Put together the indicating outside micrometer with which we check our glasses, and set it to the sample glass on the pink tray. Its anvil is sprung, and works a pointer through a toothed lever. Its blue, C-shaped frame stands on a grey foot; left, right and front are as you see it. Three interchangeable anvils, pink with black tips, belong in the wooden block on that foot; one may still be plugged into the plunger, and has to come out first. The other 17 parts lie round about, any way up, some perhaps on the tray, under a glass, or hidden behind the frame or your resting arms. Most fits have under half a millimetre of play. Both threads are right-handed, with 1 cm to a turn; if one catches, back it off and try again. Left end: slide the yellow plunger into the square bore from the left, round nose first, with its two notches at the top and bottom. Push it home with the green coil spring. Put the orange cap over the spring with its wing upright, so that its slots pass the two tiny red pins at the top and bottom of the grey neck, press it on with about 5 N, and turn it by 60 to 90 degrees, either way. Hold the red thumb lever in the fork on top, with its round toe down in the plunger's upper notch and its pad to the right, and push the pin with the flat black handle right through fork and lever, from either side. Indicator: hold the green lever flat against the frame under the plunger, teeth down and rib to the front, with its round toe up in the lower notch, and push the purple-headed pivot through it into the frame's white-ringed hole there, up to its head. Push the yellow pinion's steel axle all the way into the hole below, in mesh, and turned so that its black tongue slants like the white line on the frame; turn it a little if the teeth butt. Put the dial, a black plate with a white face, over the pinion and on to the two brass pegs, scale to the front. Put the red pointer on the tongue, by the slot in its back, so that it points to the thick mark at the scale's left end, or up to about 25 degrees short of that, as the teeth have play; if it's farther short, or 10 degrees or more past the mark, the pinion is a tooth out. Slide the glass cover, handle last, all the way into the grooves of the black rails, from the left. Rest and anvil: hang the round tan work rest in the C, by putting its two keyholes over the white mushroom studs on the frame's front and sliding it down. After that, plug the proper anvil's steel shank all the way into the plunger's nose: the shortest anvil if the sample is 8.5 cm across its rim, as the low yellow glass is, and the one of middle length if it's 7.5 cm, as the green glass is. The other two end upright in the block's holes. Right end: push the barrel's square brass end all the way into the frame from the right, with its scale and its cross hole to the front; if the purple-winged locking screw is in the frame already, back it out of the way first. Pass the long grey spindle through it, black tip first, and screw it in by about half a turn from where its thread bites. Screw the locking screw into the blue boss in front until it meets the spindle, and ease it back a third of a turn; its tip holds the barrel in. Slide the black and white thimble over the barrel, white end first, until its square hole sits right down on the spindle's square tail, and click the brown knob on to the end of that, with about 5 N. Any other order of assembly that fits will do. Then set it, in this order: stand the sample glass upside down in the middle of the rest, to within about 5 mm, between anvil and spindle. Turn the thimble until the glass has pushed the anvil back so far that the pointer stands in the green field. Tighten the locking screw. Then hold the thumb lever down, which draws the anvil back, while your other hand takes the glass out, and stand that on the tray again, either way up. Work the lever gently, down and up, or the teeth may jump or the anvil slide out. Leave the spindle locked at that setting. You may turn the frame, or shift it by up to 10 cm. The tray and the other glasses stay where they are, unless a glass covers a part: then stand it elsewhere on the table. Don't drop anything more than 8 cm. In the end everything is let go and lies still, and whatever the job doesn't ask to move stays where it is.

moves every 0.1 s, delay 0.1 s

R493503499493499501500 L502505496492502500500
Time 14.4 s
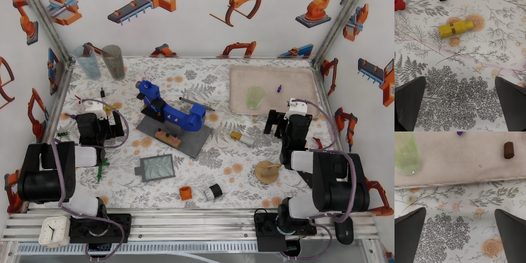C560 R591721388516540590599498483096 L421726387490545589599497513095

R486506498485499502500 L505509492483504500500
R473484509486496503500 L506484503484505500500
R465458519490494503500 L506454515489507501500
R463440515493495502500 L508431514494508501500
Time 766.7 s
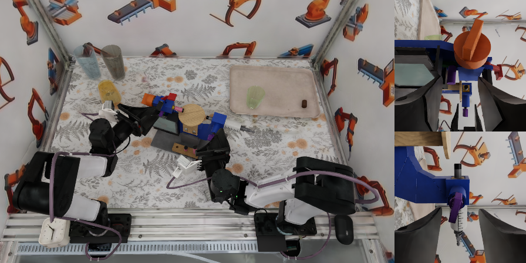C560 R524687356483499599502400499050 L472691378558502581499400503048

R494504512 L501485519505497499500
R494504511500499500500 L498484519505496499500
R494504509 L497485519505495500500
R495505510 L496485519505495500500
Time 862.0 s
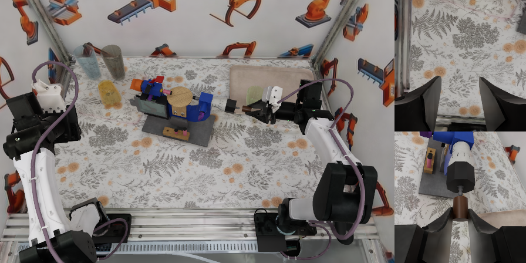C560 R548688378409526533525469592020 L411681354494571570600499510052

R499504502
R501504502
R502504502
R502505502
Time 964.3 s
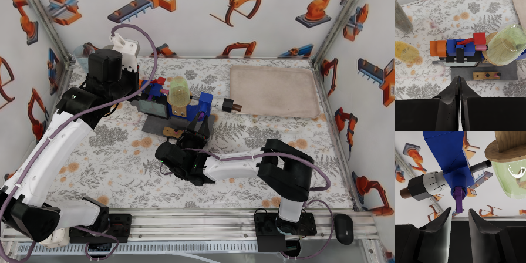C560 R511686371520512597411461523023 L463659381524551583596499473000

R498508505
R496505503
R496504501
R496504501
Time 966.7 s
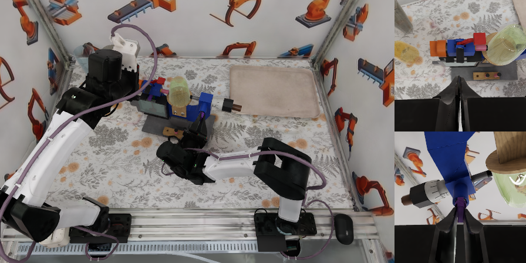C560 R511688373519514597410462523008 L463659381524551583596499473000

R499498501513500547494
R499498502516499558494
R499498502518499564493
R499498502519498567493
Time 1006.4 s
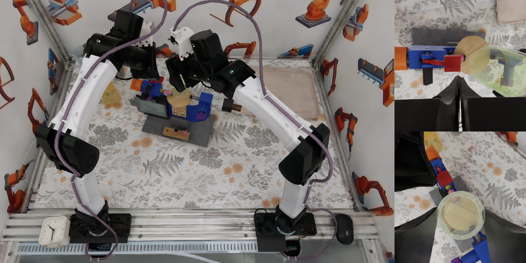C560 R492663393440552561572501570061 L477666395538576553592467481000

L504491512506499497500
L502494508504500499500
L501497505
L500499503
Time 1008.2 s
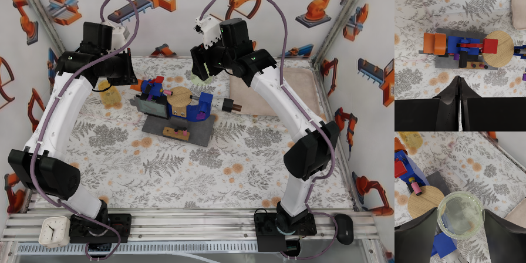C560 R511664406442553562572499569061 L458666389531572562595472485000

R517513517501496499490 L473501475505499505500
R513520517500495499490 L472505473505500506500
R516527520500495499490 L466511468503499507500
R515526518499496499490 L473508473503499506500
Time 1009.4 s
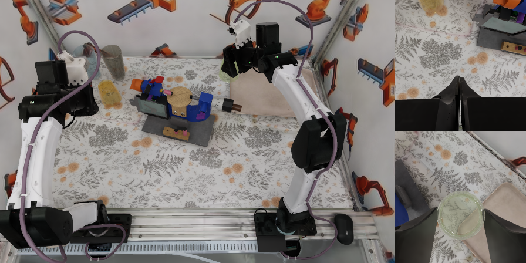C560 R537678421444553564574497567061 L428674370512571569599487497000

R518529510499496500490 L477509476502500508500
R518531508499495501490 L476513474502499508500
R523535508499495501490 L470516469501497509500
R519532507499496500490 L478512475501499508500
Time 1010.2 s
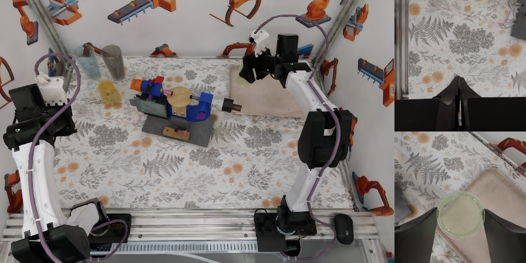C560 R555691426446552566576496565061 L412679358496571570600498508000

R519531503499496501490 L499507489
R518531501499495502490 L503506492
R523536501499495502490 L504506493
R519533501498495502490 L504506493
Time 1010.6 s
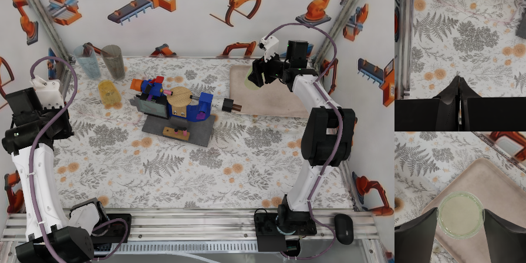C560 R564697427446551567576495564061 L410680356494571570599498511000

R520534501498496502490 L503506493
R518534500499495502490 L503504494
R523537499500495502490 L502502496
R517533499499495502490 L502502498
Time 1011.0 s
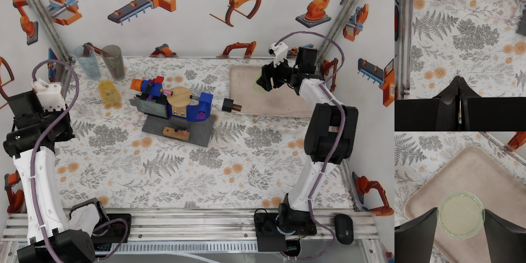C560 R575705428447550569577495563061 L411681355494571571599499510000

R515534496496497503490 L501502499
R510531494494498503490 L501502499
R507529493493498504490
R503529496495498503490
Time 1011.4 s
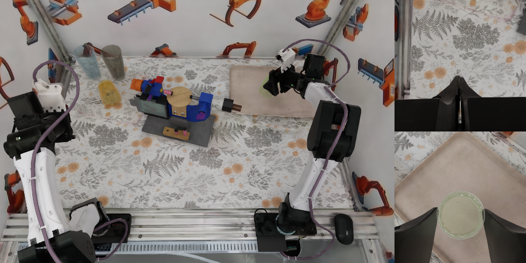C560 R581710428448550569579496562061 L411681355494571570600499510000

R498527499498497502490
R494529498498496502490
R493529497497496502490
R492528496496496503490
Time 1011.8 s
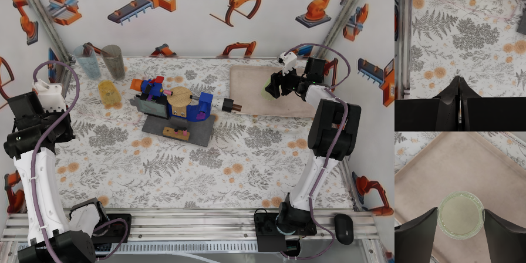C560 R584715428449551570579496561061 L411681355494571570600499510000

R492526495496496503490
R492524495496496503490
R492524495496496503490
R492525494495496503490
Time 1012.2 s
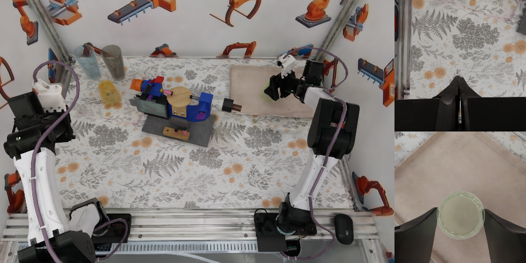C560 R584718428449551570579496561061 L411681355494571570600499510000

R492526493495496503490
R492525493495496503490
R492522493495496503490
R492519494495496503490
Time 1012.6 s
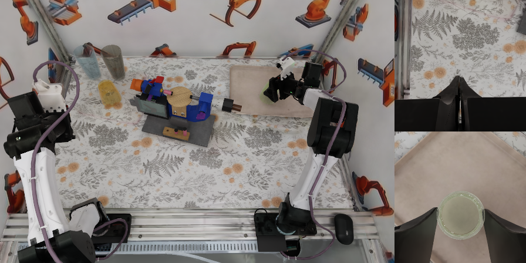C560 R584720427449551569579497561061 L411681355494571570600499510000

R492517495496496503490
R492517495496496503490
R492517494496496503490
R493515495496497502490
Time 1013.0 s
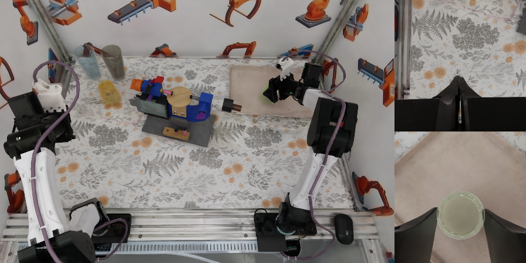C560 R583722427448551568579498561061 L411681355494571570600499510000

R495509496497497502490
R496505496498498501490
R497505497
R498505497497500501490
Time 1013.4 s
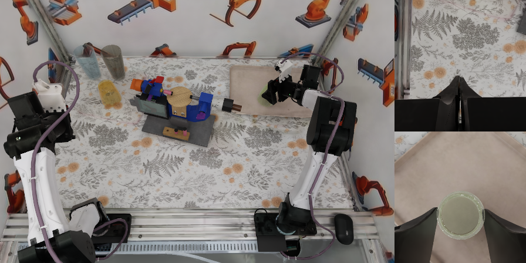C560 R582724427446551567577499564061 L411681355494571570600499510000

R498505497497500501490
R499504497497500501490
R499504497497501501490
R499504497497501501490
R499504497497501501490
R500504498
R500504498
R500504498
R500504498
R500504498
R500503499
R501503499
R501503499
R501503498
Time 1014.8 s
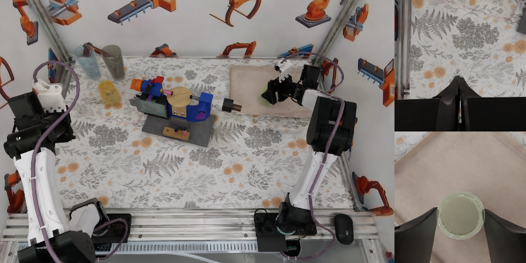C560 R582724427445551567577499564061 L411681354494571570600499509000

R500503498
R500503498
R500503498
R500503498
R500503498
R500502498
R501504498
R500505498
R500505498
R500505498
R500505498
R500505498
R500505498
R500505498
R500505498
R500505498
R500505498
R500505498
R501505498
R501505498
R500505498
R500505498499500499514
R500505498498500500506
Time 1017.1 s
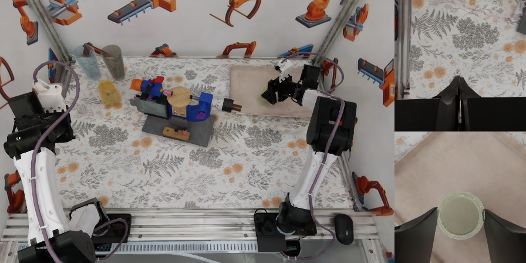C560 R582724427445551567577500563061 L411681354494571570600499509000

R500503499499500499515
R502488506504499498506
R503471513510498497515
R504461519514498496511
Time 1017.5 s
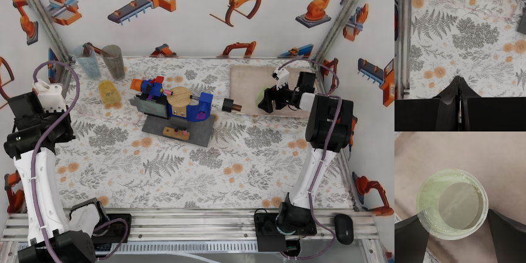C560 R581734421444558560578511562077 L411681354494571570600499509000

R504461519514498496507
R504462519514499495500
R505462519514499495500
R505462519514499495500
R505462518513499496500
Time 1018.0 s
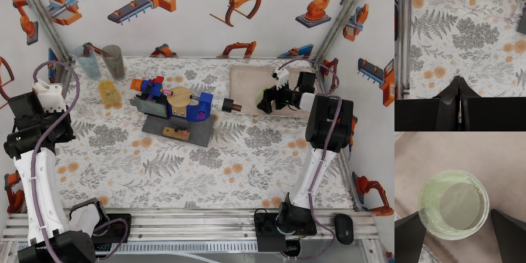C560 R581734421444558560578511562085 L411681354494571570600499509000

R504463518513499496500
R503468516512498497500
R502479512509498498500
R501492506505499499500
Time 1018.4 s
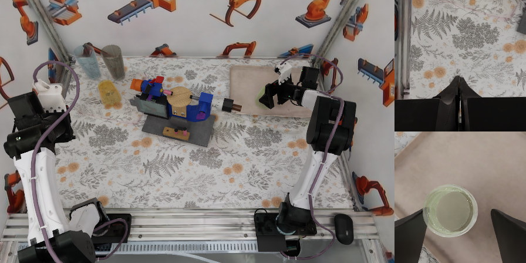C560 R582725426446553565578503563085 L411681354494571570600499509000

R499500503
R499502501
R499502500
R499503499
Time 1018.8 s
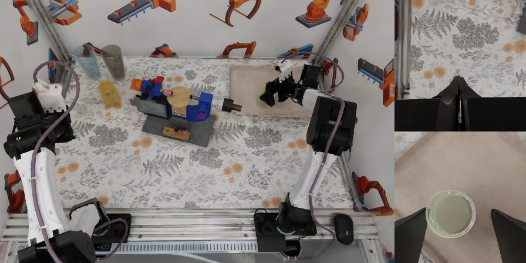C560 R582724426446552566578501563085 L411681354494571570600499509000

R498503499
R498504498
R499504498
R499504498
R499504498
R498504498
R499500493497499501500
R499496488495498501500
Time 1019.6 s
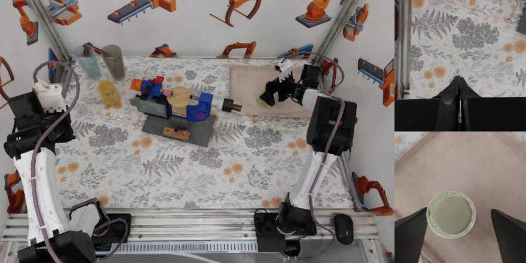C560 R582724427446552566578500563085 L411681354494571570600499509000

R501485486495499501500
R503474484495499501500
R509453488499500500500
R515437493503501499500
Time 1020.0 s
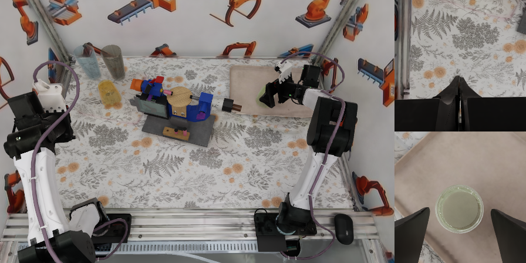C560 R582723424444554563576504564085 L411681354494571570600499509000

R513448495504501499500
R508468494
R502490491
R501499492496500501500
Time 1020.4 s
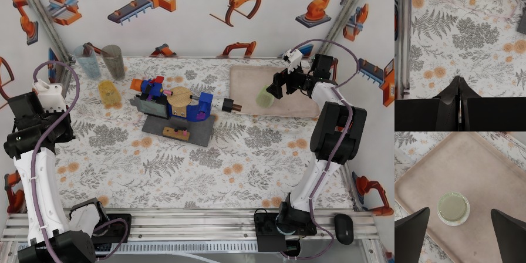C560 R585708424445550567577498564085 L411681354494571570600499509000

R502499493496501501500
R502498494497501501500
R502496496
R503495498
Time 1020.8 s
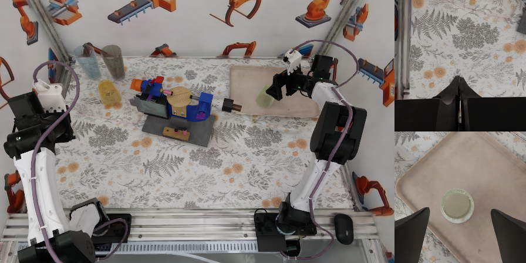C560 R585710422445553565577502564085 L411681354494571570600499509000

R502494500
R501493501
R501493502
R500495501
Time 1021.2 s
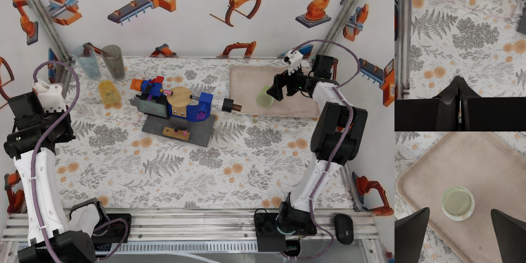C560 R585709422445553565577502563085 L411681354494571570600499509000

R500498501
hold
hold
hold
R504499493498505499475 L512497509496500502500
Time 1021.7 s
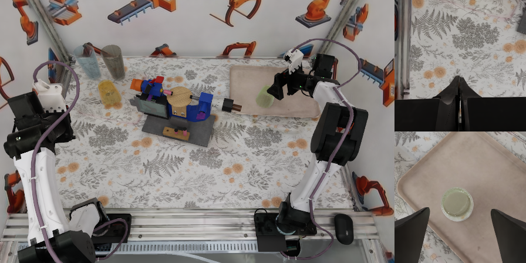C560 R585708422445552565577501563085 L411681354494571570600499509000

R508497486496510499475 L523495517492501505500
R509497484496511499484 L522493519491500505500
R510500474493513499500 L518489519494496507500
R511506468491515499500 L518490517495495508500
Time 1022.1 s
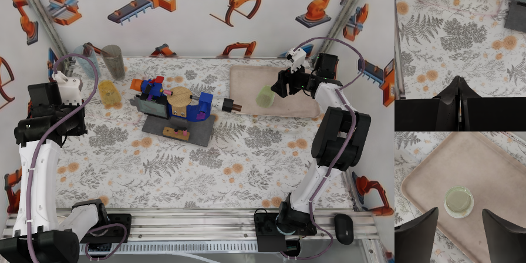C560 R586703419449552568580500560061 L421681359498575566600502501000

R512509461489516499500 L526486518497497510500
R511510467490514499500 L519486516498496508500
R511508466489515499500 L518488514499495509500
R511510461488516499500 L521488511500495510500
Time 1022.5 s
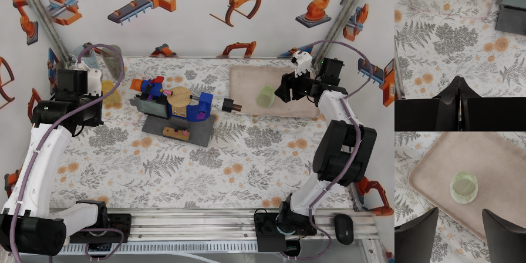C560 R588698409457555572587502550061 L432678365495578563600509497000

R512511453487518499500 L530486513502497511500
R511512464489515499500 L518488510502496508500
R511511465489515499500 L517489509504495508500
R511513463488515499500 L521488508505496508500
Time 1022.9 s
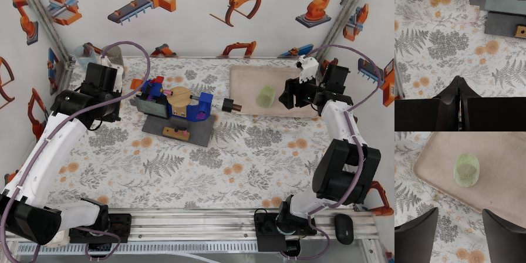C560 R590694399466558574592502540061 L442677367492577563599515493000

R511514454486517499500 L532486510506498509500
R510513463488515499500 L524488509505497508500
R511511464488515499500 L521490511506496508500
R511514462487515499500 L523490512506497508500
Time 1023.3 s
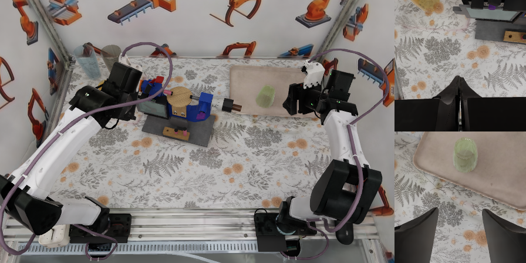C560 R591692390474561575595503530061 L453675368492575566597520489000

R512515455486517500500 L533489514507499508500
R510514461488515499500 L526491513506498507500
R511512461488515499500 L525493517506497507500
R511512460488515499500 L525493521507497506500
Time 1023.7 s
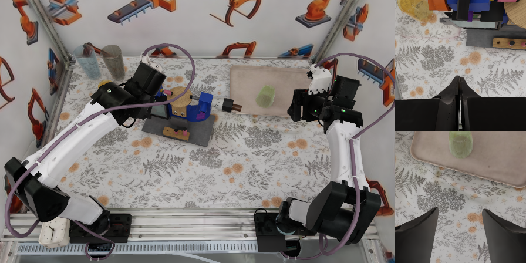C560 R593688380483565574598503520061 L464674371491572569596526486000

R512511455487517499500 L533494524508499507500
R510512461488515499500 L527495521507499506500
R511509461489515499500 L527497526508498504500
R513507459490516499500 L527497533508498502500
